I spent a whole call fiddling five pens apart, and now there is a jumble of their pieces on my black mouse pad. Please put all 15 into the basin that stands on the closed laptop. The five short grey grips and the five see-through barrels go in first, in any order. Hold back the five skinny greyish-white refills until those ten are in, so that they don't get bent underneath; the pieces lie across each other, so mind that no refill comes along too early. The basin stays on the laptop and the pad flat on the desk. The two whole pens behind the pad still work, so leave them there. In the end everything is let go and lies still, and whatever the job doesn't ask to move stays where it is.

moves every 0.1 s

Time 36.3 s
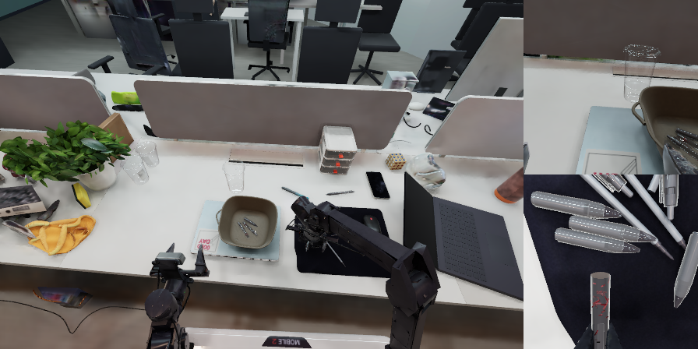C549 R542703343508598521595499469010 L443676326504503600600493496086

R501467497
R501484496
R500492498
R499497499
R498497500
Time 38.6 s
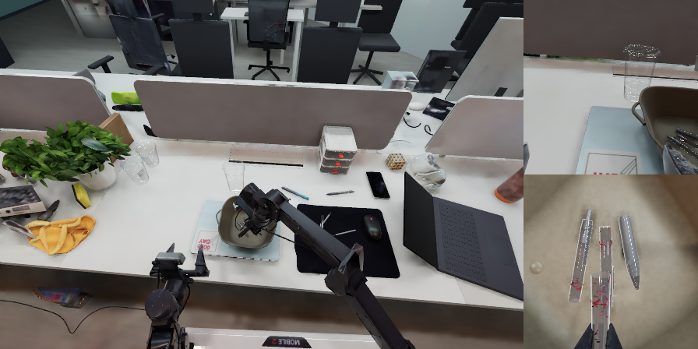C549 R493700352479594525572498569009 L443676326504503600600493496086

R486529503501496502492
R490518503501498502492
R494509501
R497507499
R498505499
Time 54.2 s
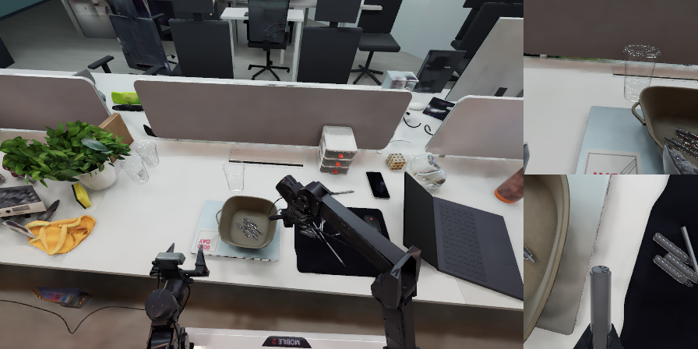C549 R521684350492595530598501521010 L443676326504503600600493496086

R433506508504456499491
R432516507505457499491
R441531505503464500491
R451540504502472500491
R468540504502485501491
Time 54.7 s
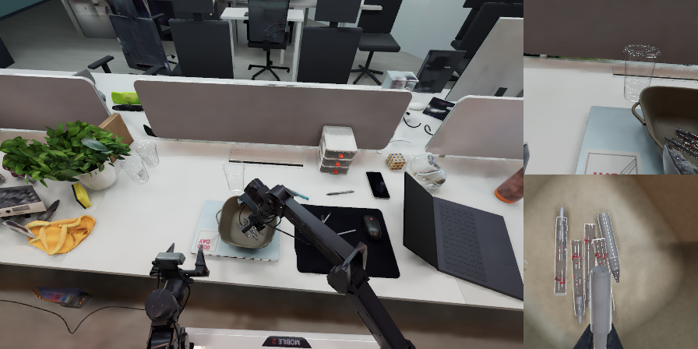C549 R496698354479594526574498568010 L443676326504503600600493496086

R478535502501493502491
R485520503501497503491
R489512503501498503491
R494507500
R495502499
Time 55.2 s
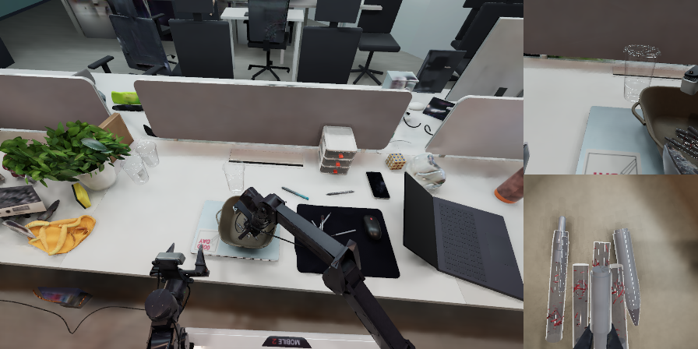C549 R492707355478594526571497570010 L443676326504503600600493496086

R495499499
R496498499
R495498499
R495498499
R496499498
R498499499
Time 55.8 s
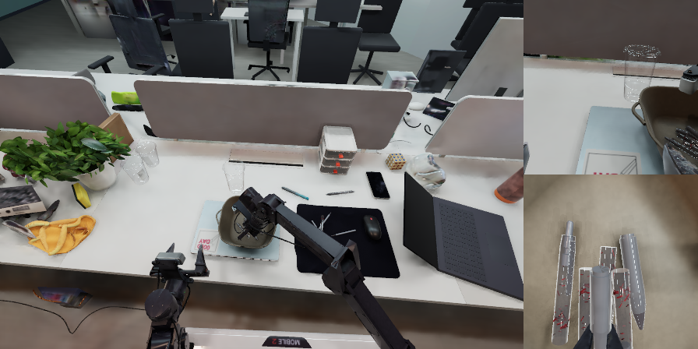C549 R491707355477594526571498571010 L443676326504503600600493496086

hold
hold
hold
R500499500500500500514
R500498500500500500510
R503490500500500500506
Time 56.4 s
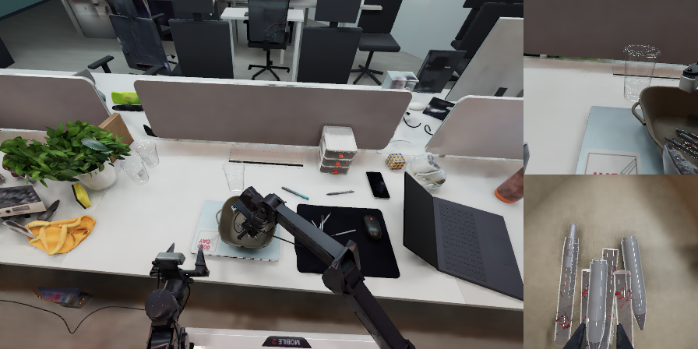C549 R491706355476594526570498571020 L443676326504503600600493496086

R505482500
R518464503500498500500
R531452505500497500500
R551458508498493499500
R566468513497489499500
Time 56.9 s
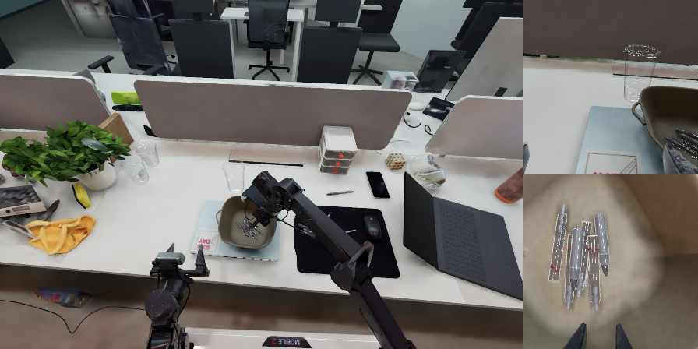C549 R500690356474593524567499574019 L443676326504503600600493496086

R572494515496486498500
R572514514496484498500
R562527513497484500500
R553531513499486502500
R534524510501490502500
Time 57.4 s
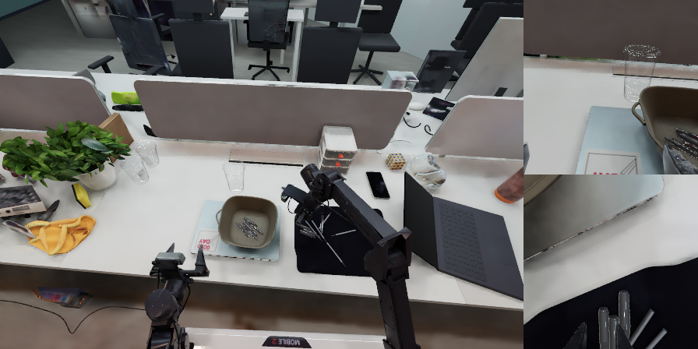C549 R537699363473596510551505586019 L443676326504503600600493496086

R519516507501493502500
R504504502502495502500
hold
R499497500
R499497500
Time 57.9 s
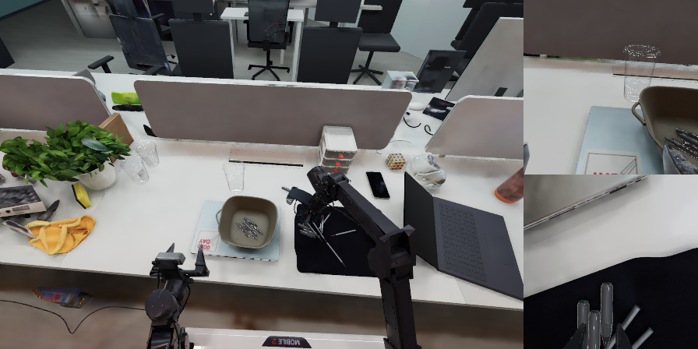C549 R540702364471595510547505588019 L443676326504503600600493496086

R499498499
R499498499
hold
hold
hold
R500508500
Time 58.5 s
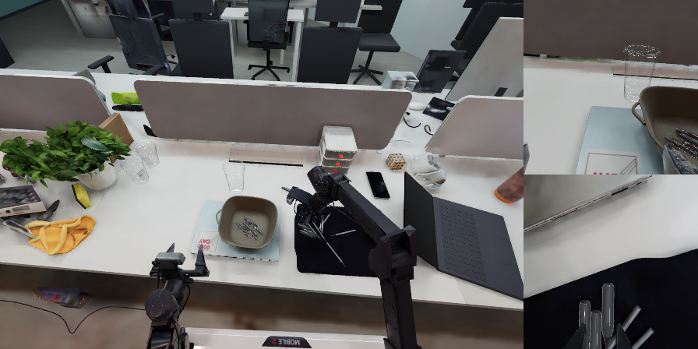C549 R540702364470595510547505588019 L443676326504503600600493496086

R500517500
R500525501
R500529503
R500526503
R500524503
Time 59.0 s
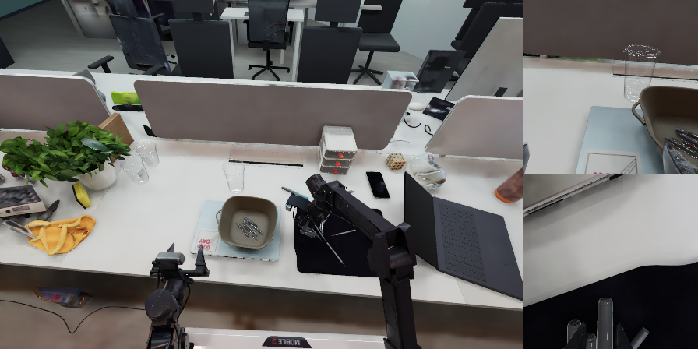C549 R540712363470595511546505589019 L443676326504503600600493496086

R500518502
R500513502
R501508501
R501506500
R501505500
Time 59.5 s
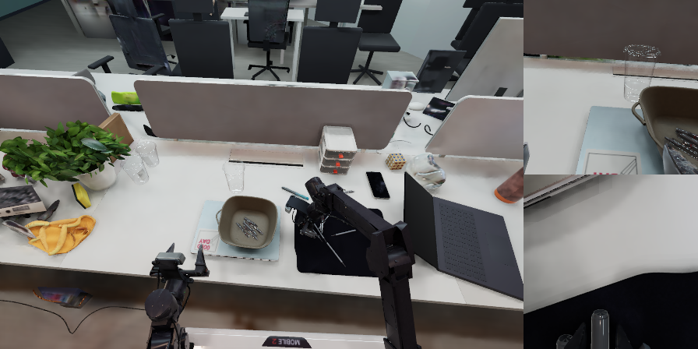C549 R540715364470595511546504589019 L443676326504503600600493496086

R501504500
R501504500
R501504500
R501503500
hold
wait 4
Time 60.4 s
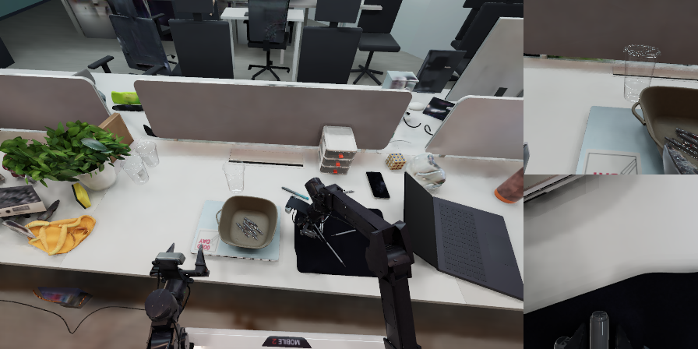C549 R540716364470595510546505588019 L443676326504503600600493496086

R500500500500500500481
R500501500500500500481
R500501500500500500491
R500500500500500500491
R500493500500500500491
R500485500
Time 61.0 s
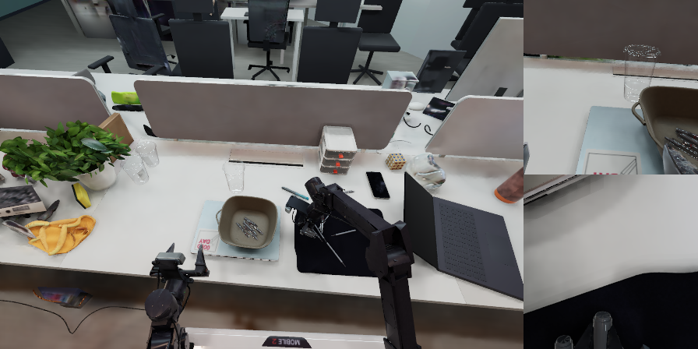C549 R540715364470595511546505588010 L443676326504503600600493496086

R501467499
R501452498
R501454497
R502465495
R502483494
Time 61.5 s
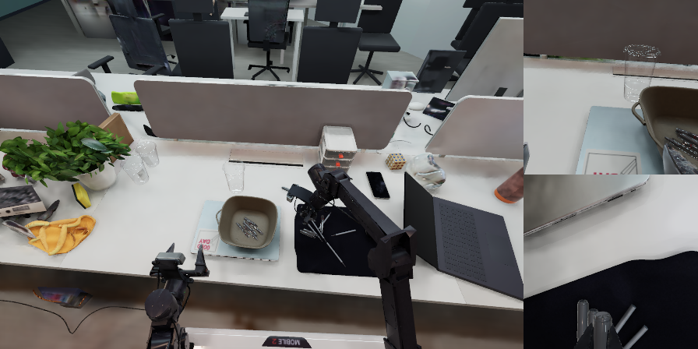C549 R540698365470595511547504588010 L443676326504503600600493496086

R501493496
R500497497
R499497499
R499498499
R499498498
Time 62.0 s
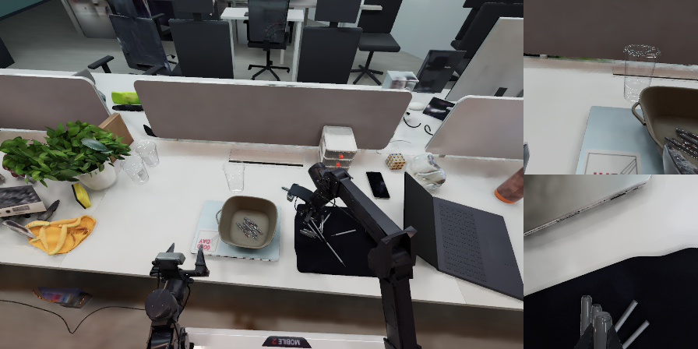C549 R540698364470595510547505588010 L443676326504503600600493496086

R500499498
hold
R500498500
hold
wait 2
R492493499
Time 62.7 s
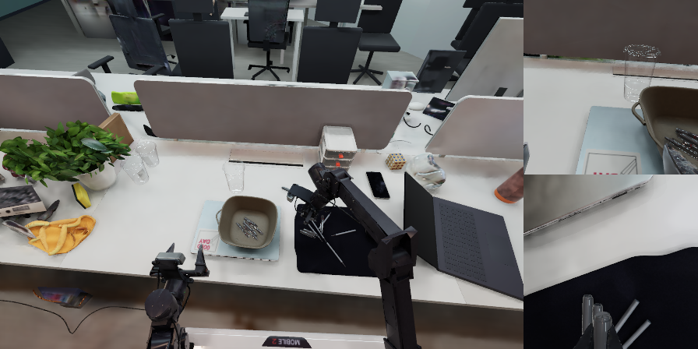C549 R540697364470595510546505589010 L443676326504503600600493496086

R485487497500502500491
R466479493501505501491
R453476489501509501491
R439478487502512501491
R435483486502515501491
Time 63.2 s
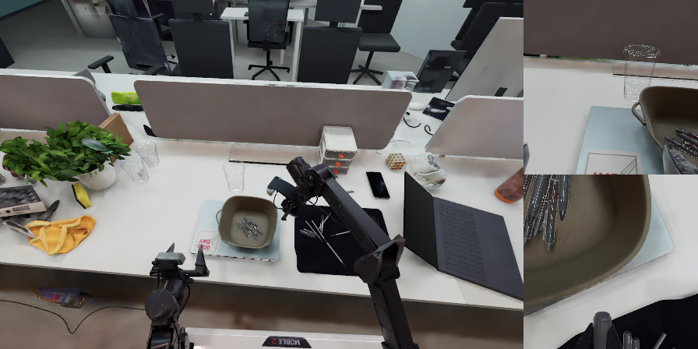C549 R517684361467593519553501585010 L443676326504503600600493496086

R434501487503517501491
R436514488503517501491
R445533494503515501491
R457547495501513499491
R472546503502509500491
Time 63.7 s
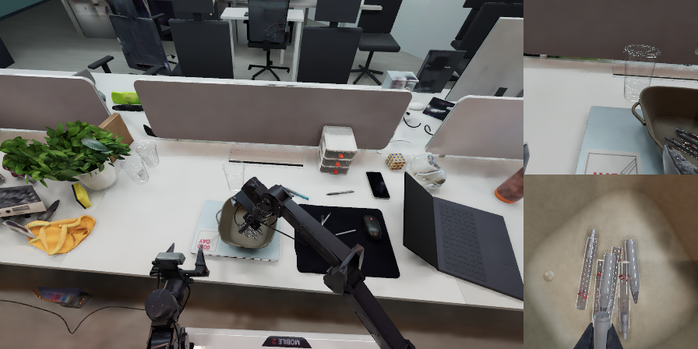C549 R491693354471592526567500574010 L443676326504503600600493496086

R483541507503506500491
R491528508503503501491
R494513507503502502491
R497504506503502501491
R498499505503501501491
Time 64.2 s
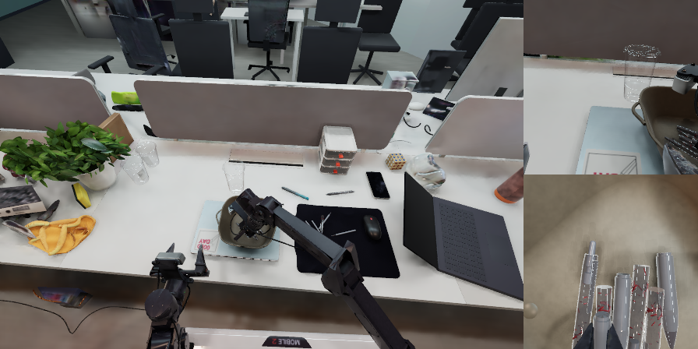C549 R487707355472592528570499572010 L443676326504503600600493496086

R499498504
R499498504
R500498504
R500498504
R500498503
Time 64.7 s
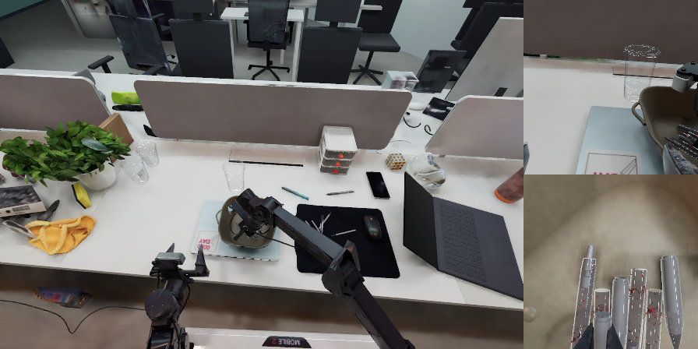C549 R486707355472591529570499572010 L443676326504503600600493496086

hold
hold
hold
R499499500500501500514
R499498500500501500513
R503493499499500500509
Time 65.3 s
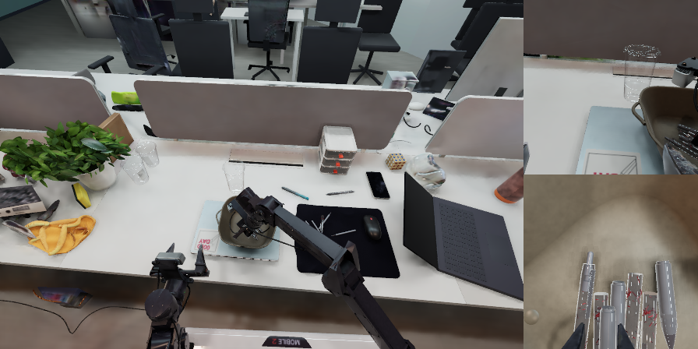C549 R486705356471591531570498571021 L443676326504503600600493496086

R507489499
R520472502499502499500
R532458504498503499500
R549460506497511499500
R562470506494518498500
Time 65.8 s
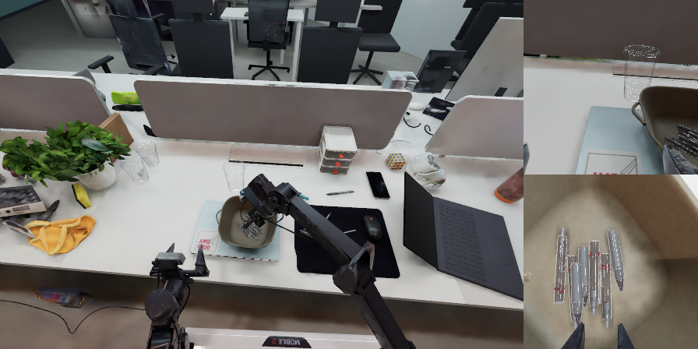C549 R500689358475591532576499565021 L443676326504503600600493496086

R569487509493526498500
R572498510492531497500
R571507511492534498500
R571512510491535498500
R570519510492535498500
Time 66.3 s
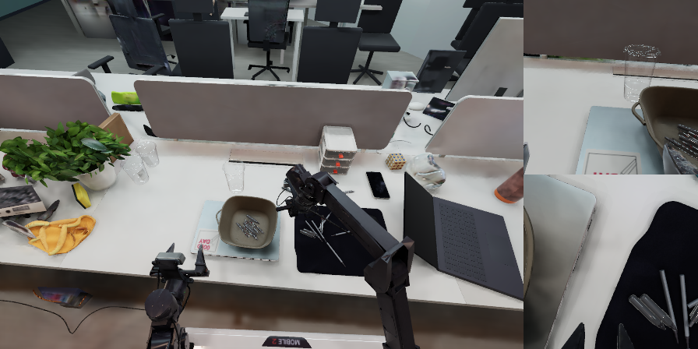C549 R533688362493596529598501520021 L443676326504503600600493496086

R569523509492534498500
R561525509494528498500
R555526509496523499500
R537520506497514499500
R524514505498509499500
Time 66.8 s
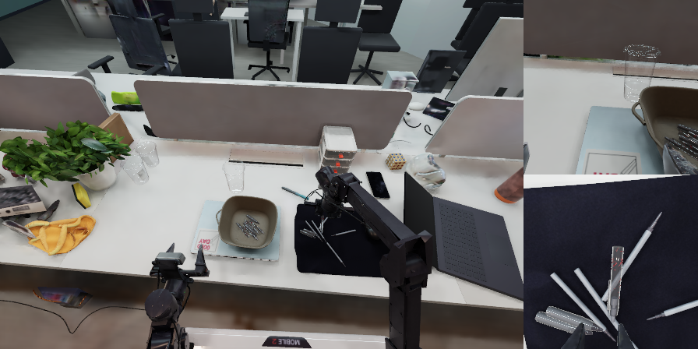C549 R558698365505598522599499483021 L443676326504503600600493496086

R510508502499504500500
R505507499
R502504499
R501503499
R501502499
R501502499
R501502498
R501502499
R501502499
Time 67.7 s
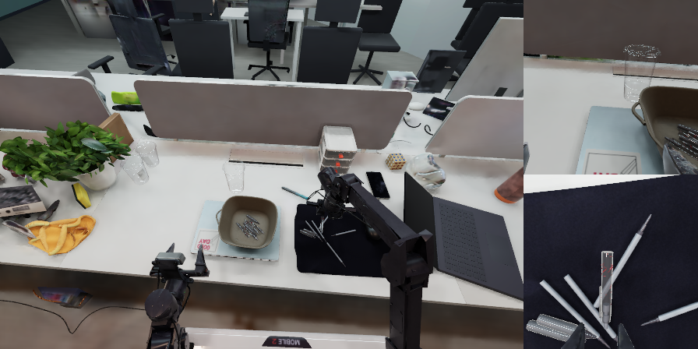C549 R560699365505598521598499480021 L443676326504503600600493496086

R500502499
R500502499
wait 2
R500510499
R500518500
R499525502
R498528504
R499525504
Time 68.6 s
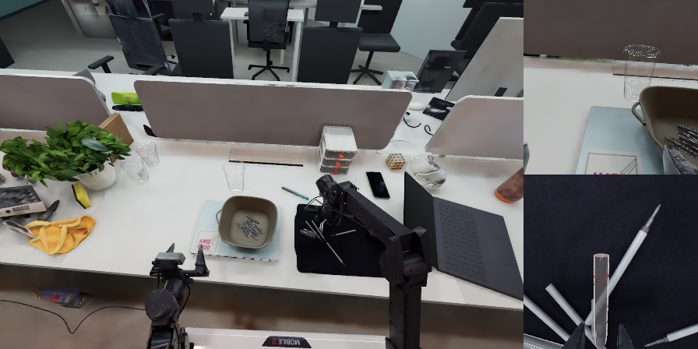C549 R560708364506598519598498480021 L443676326504503600600493496086

R499520504
R499512504
R499508503
R499504503
R499502502
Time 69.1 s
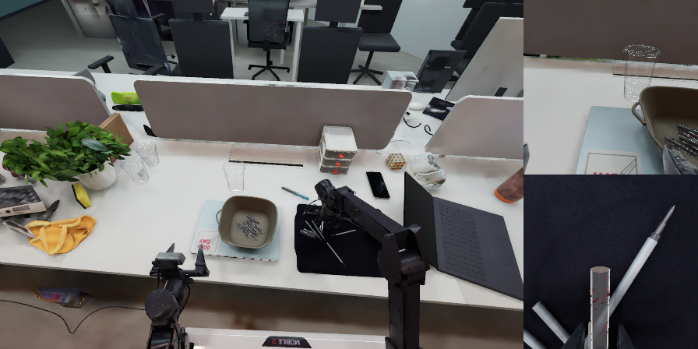C549 R560714364505598520598499480021 L443676326504503600600493496086

hold
hold
hold
hold
hold
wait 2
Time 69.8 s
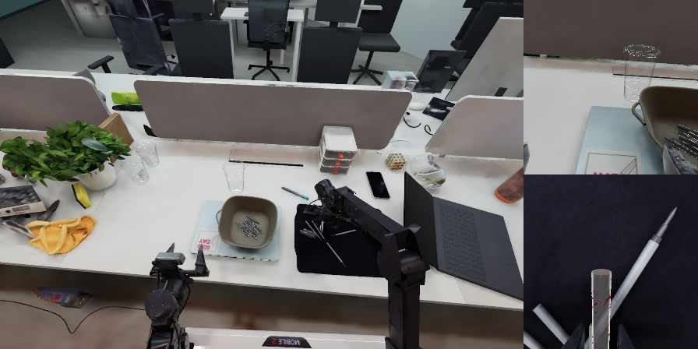C549 R560715365505598521598499480021 L443676326504503600600493496086

R500500500500500500479
R500500501500500500479
R500500501500500500492
R500500500500500500492
R500493500500500500492
R500486500
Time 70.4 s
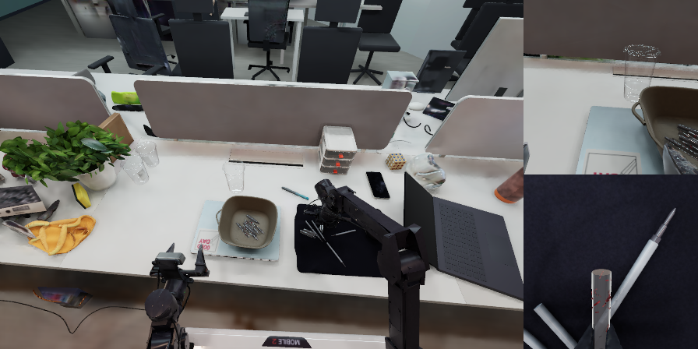C549 R560714365505598520598499480009 L443676326504503600600493496086

R497468499
R493454497
R491457496
R492469494
R497485494
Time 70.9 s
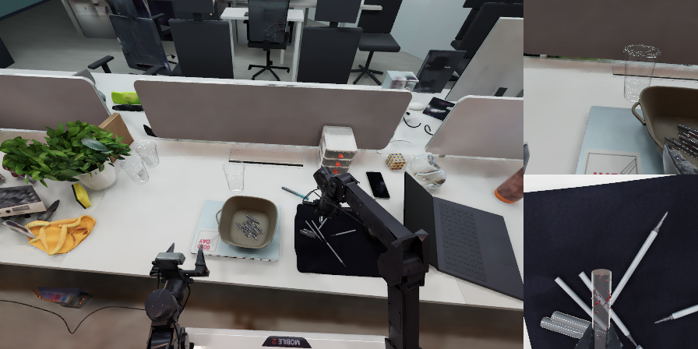C549 R556698365504598521598500481009 L443676326504503600600493496086

R500494497
R501498499
R501499500
hold
hold
R495492498501498499492
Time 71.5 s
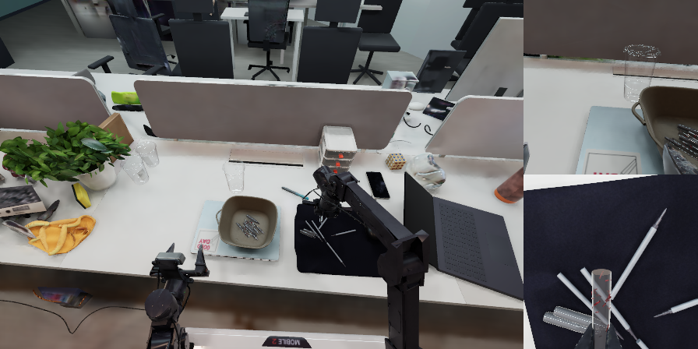C549 R556697365505598521598499481009 L443676326504503600600493496086

R488485497501495499492
R469470494502487500492
R455461491502480500492
R442461487503471500492
R437467484502466500492
